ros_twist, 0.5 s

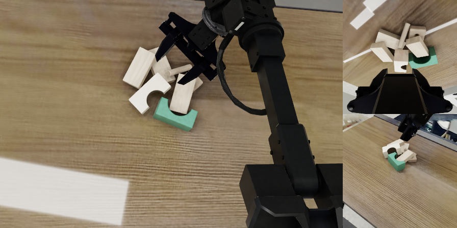R 373 58 90, -29 36 -89, -72 -69 -5, 39. Camera 150 199 725, 23 -20 -95, -4 -98 19

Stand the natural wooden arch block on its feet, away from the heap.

twist: {linear: {x: -0.004, y: 0.010, z: -0.027}, angular: {x: 0.03, y: 0.04, z: -0.01}}
gripper: {position: 0.040}
